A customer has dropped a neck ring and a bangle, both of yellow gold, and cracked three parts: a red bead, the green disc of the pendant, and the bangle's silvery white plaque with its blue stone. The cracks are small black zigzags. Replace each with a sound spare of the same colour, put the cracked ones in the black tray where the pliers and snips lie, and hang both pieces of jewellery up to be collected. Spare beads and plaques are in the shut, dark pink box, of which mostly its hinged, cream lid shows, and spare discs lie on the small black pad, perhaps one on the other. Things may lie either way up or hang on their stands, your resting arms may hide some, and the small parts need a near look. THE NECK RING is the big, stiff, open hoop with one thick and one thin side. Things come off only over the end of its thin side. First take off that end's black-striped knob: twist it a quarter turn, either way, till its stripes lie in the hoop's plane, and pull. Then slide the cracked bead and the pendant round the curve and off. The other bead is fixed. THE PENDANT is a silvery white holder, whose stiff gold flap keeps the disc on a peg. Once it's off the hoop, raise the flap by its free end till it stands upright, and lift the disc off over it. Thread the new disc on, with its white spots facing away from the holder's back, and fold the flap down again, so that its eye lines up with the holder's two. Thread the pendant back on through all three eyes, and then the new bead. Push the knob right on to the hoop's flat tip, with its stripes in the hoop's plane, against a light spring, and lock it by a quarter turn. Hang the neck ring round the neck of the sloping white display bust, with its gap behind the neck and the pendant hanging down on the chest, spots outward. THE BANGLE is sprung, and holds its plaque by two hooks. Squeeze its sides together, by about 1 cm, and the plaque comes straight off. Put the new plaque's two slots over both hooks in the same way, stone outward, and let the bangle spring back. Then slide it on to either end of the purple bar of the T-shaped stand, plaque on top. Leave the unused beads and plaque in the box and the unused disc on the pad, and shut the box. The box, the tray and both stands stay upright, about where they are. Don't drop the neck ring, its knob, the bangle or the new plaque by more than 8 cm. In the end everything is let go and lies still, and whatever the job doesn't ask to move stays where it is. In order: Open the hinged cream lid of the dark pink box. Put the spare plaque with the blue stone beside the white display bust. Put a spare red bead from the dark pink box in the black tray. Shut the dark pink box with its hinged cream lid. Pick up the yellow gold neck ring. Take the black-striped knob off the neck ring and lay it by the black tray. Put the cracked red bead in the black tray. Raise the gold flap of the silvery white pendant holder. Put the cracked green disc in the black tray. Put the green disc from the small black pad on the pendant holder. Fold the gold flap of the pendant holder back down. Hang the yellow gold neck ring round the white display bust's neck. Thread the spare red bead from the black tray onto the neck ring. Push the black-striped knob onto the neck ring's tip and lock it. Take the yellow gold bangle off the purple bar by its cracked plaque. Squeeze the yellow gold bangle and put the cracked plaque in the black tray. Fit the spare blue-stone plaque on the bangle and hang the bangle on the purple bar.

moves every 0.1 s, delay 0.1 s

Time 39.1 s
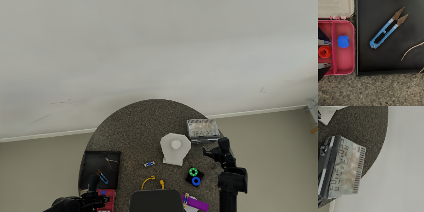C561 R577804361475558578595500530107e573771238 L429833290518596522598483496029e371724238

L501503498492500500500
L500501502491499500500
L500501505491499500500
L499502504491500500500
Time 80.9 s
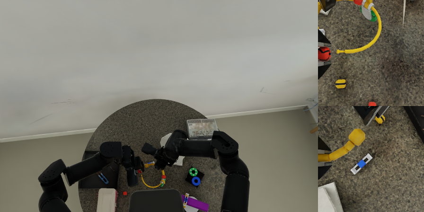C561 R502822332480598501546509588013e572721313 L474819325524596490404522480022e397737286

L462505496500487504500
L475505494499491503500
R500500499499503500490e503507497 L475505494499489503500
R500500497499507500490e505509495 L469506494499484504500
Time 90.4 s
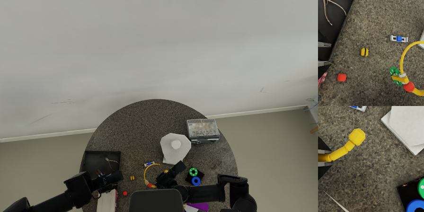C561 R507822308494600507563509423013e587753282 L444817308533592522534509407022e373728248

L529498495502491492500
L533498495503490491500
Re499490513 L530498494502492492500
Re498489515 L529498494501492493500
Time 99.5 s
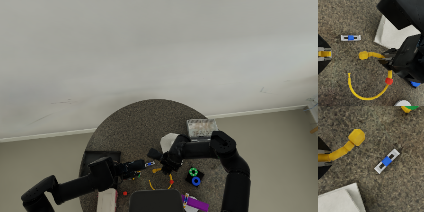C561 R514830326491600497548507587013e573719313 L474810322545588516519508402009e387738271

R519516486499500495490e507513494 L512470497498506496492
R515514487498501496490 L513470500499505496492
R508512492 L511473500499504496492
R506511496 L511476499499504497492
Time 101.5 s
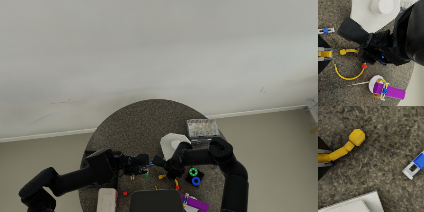C561 R522843321498600497549504587019e573727310 L485786319556583502503500400009e387734277

R501500500500500500505
hold
hold
hold
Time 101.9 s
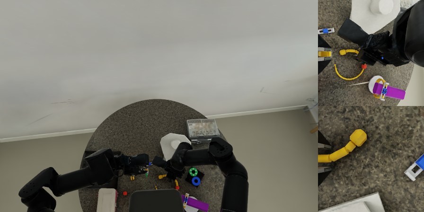C561 R523844321498600496549504587029e573727310 L485786319556583502503500400009e387734277

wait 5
R499486501500499501500
R498473501500498502500
R491466504503495507506
R485467503505492512506
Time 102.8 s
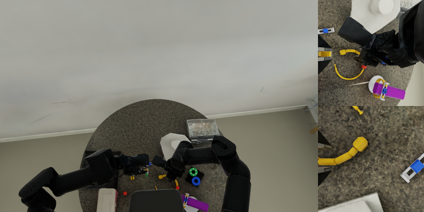C561 R521837320495600497546505588030e576724310 L485786319556583502503500400009e387734277

R482468500504491515510
R482468500504491515507
R482468500505491515510e528490490
R481468499504491515507e527493488
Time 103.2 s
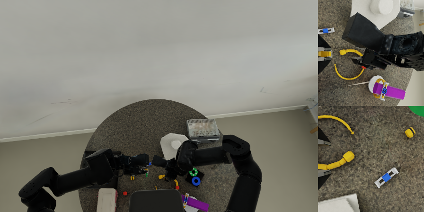C561 R514824320475597501533507594041e586717309 L485786319556583502503500400009e387734277

R481468498503491516510
R481469498504491516507
R483469499505491515510
R483469498504491515507
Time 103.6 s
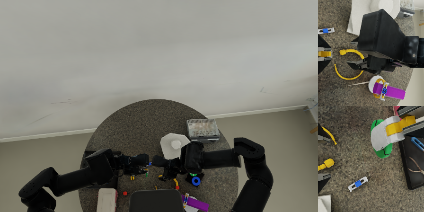C561 R505812320454589502518507598051e596714304 L485786319556583502503500400009e387734277

R485472498503492513510
R488478499503493511507
R490482499503494509500
R496491499501497505500
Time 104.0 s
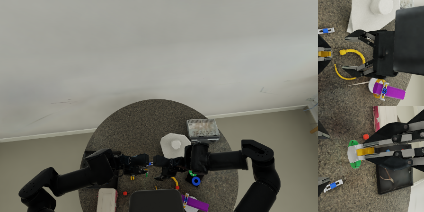C561 R498801320438579500505504600062e601712301 L485786319556583502503500400009e387734277

R497492499501498504506e506504495
R495492499501497504506e505504495
R494491498501497505500
R495493498501498504500
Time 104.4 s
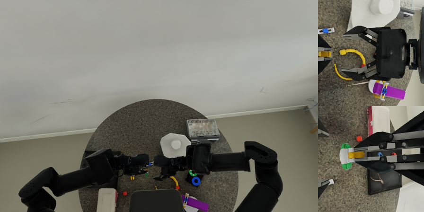C561 R496797320433574499501502600067e603712299 L485786319556583502503500400009e387734277

R497495498500498503500
R497495498500498503500
R497495500501498503500
R497495500501498503500
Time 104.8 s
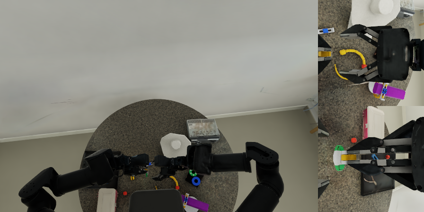C561 R495794319430571498498500600067e604712299 L485786319556583502503500400009e387734277

R498497499
hold
hold
hold
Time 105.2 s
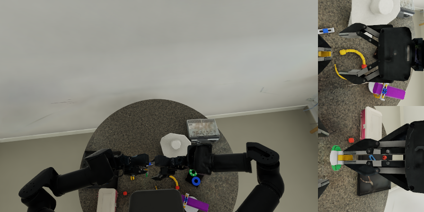C561 R494793319428570498497500600067e604713299 L485786319556583502503500400009e387734277

hold
R489507499
R479514499
R478516498
R483514499
R489510500
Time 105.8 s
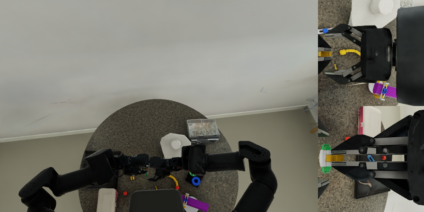C561 R487797319428570498497500600067e599716302 L485786319556583502503500400009e387734277

R493507500
R497503501
hold
R500500501500500500460
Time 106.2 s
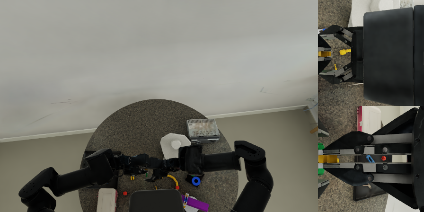C561 R485799318428570497496500600067e596718303 L485786319556583502503500400009e387734277

R500501501500500500460
R500501501500500500460
R500501500500500500460
R500500500500500500460
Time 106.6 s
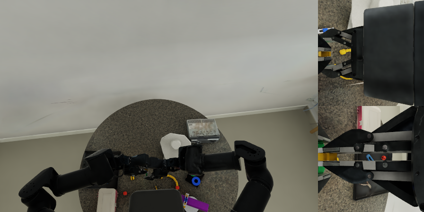C561 R485800319428569498497500600050e596718303 L485786318556583502503500400009e387734277

R500500500500500500460
R500500500500500507490 L496500501500500493492
R500500500499500515490 L493500501500500486492
R501502497498500518490 L489502498500499484492
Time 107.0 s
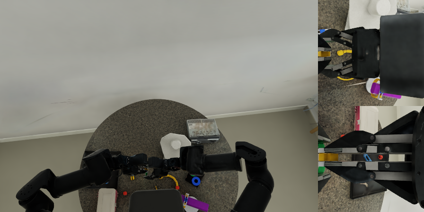C561 R484799320423564498496499600050e597720301 L485786319561579502503501400009e385734273

R502504497498500517490 L488504497500499484492
R503506497498501517490e506528480 L488505498499499484492
R503507499498501516490e503530480 L488505499499499485492
R503507499497501516490 L488506499499499485492
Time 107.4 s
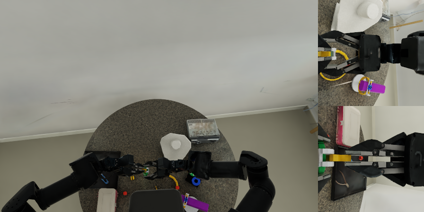C561 R484798319409541496495498600049e600729295 L482785319579562503503501400009e378731262

R503507499497501517490 L489506499500499484492
R502507498498501517490 L489507499499499484492
R501508498498501516490 L490507499499500485492
R501506499498501509490 L493506500499500491492
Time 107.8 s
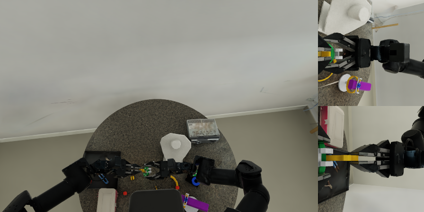C561 R484798319402517496495499600049e597740289 L478786318591541503503501400009e377733256

R500506499499501508490 L495506500499499492492
R500501501500500512490 L495503500500499489492
R500505499499501510490 L495505499500499490492
R500505499498501510490 L495506500500500490492e510518493
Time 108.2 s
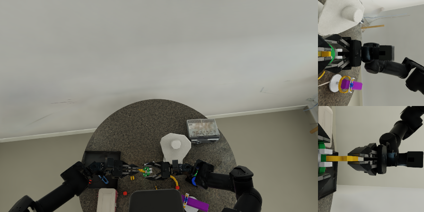C561 R484798319400501496496499600049e591748286 L476788318596528503503501400009e379737254

R500502500498500513490 L495505500500500488492e514522494
R499504500499501511490 L496505501499499490492
R499505499499501505490 L497504500499499495492
R500503500 L499500501
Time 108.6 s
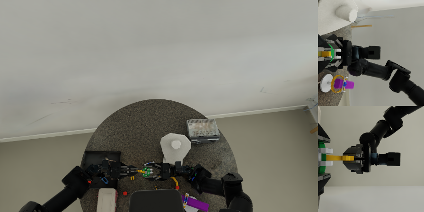C561 R484798319401486496496500600049e583756282 L475789318599515503503500400009e383743252

R501502501500500499517 L499498502
R501502501500501499517 L499498502
R501501501500501499515 L499498502
R501500500500500500505 L500500500
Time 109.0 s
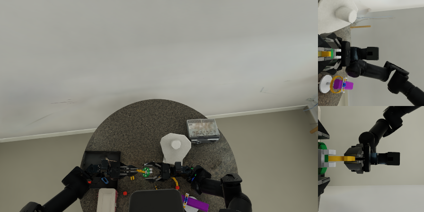C561 R484799319401486496496500600062e582756282 L475789318599514503503500400009e383744252

hold
hold
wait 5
R515502501
R530504502
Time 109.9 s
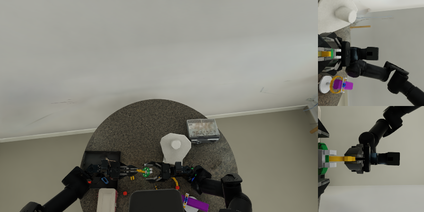C561 R485799319401486496496500600065e583756282 L475789318599514503503500400009e383744252

R525506503
R524507502498501498500 L501508498499499505492
R529506501497501497500 L502517496499498509492
R533512502492502492500 L503527492499496514492
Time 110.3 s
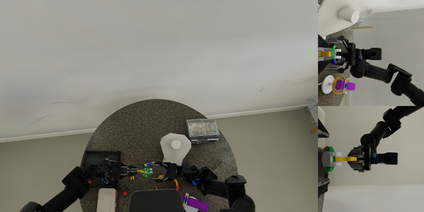C561 R495800319401487497496501600065e587755280 L475791318598518505505500400009e382743251

R530515501488503488500 L504533490498495517492
R518507501492502492500 L503521490498498511492
R518506502492502492500e521487495 L503521491498498510492
R521511502488502490500e524484494 L502531492498495516492
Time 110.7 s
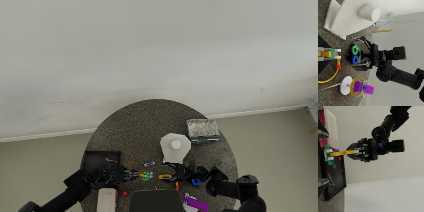C561 R504805319400500501501515599065e597749279 L476802316593536509511499401009e381741251

R519507503492502493500 L503521491498497511492
R518507502492502492500 L504519491498498510492
R521511501488503489500 L502530492498495516492
R518507502492502492500 L505520493499497511492
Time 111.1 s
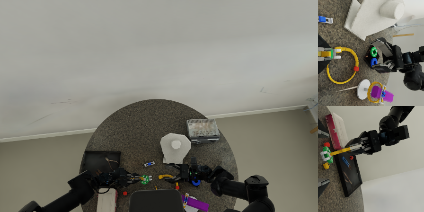C561 R512810320401513503506529596065e604744277 L476814313583554514517499401009e381741250

R518506503492502492500 L506514494499499506492e506509498
R522511502488503488500 L502521496499498508492
R526512503488503487500 L503521496499498506492
R521508503490502490500 L502516497
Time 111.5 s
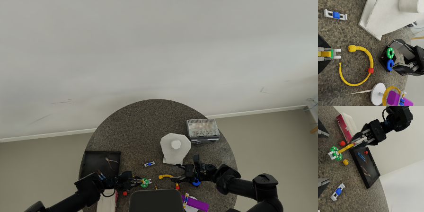C561 R520815320404528504515541590065e610737277 L478822311575564515520500402009e383744250

R517507502492502492500 L500515499
R510503502496501496500 L500509499
R508502501496501496500 L500505498
R508504500495501496500 L500504499
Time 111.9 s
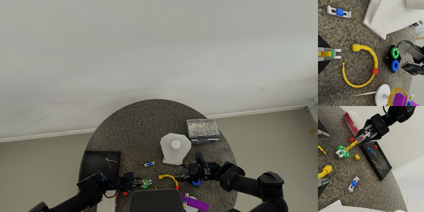C561 R526818321407537502522548585065e613733277 L478826311575565516521500402009e385746250

R509503501496501496500 L500505499
R508503501496501496500 L500504499
R507502501496501497500 L500504499
R506502501497501497500e502499497 L500503498
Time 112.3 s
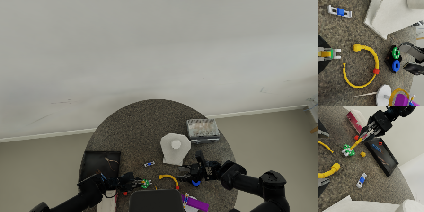C561 R529819321409543501526552581065e614731277 L478827311574565516521500402009e385747250

R506503500497501497500 L500503498
R505502500497501498500 L500503499
R503501500 L500503499
hold
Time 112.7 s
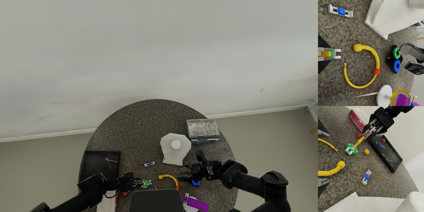C561 R531821321411546500528554579065e614731276 L478828311574565516521500402009e385747250

L500501499500500501514
L500500499500500501511
L500500499500500500509
hold
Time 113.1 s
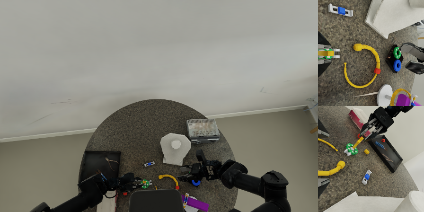C561 R531821321411546500529555579065e614730277 L478828310574565515521500402017e385747250

L499501499
L499501499
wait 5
R511507500495502494500 L493494499500501501500
R522514500489503489500 L486487497500502503500
R516509502493502492500 L489489499
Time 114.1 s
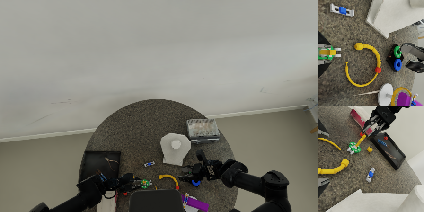C561 R534823321414550499533558575065e615730277 L476827309574566515520500402018e385746250

R509507503496502495500 L496493503502504506509
R509510500495502495500 L499496502502508511509
R509510500495504493500 L503494504503511514512
R507508501496507492500 L506495505503512515508
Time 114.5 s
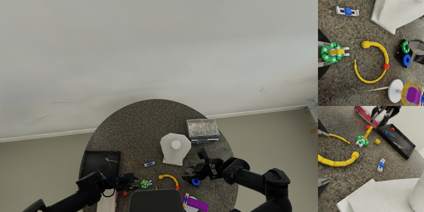C561 R538826321418558498541560569065e615728278 L473826309565575510512503401026e383743253

R506504500495510491500 L509495505503512515512
R507503500494512489500 L508495505503512515508
R506500501494513488500 L508496505502512515512
R505499501494513488500 L508497505502512515508
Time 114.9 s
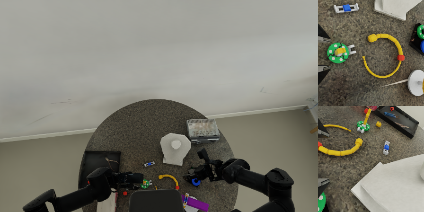C561 R542829322428569505560558556065e616726277 L474826310547588503494506400039e387745261

R505499501494513488500 L508496505503513514512
R506499501494513488500 L507497504503513515509
R506499501494513488500 L506498504502512516513
R506499501494513487500 L507498504502512515509
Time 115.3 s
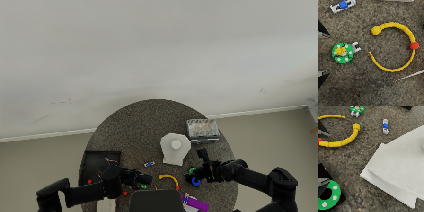C561 R545829322444582510579550536065e618723276 L475826311526597499476505403052e395746273

R505499500494513487500 L506498506503512515512
R504499500494513488500e498505499 L505498505503512516508
R504499500494513489500e497507500 L505498504502510512508
R504501498493513489500 L504498504502507508500e515498514
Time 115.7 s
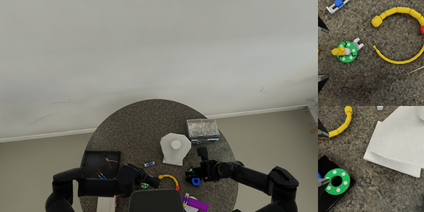C561 R548828323463592512592536515065e618723277 L477825312505600499460501408064e404744285

R501501498496507493500 L501499504501503504500e507501504
R498500500
hold
hold
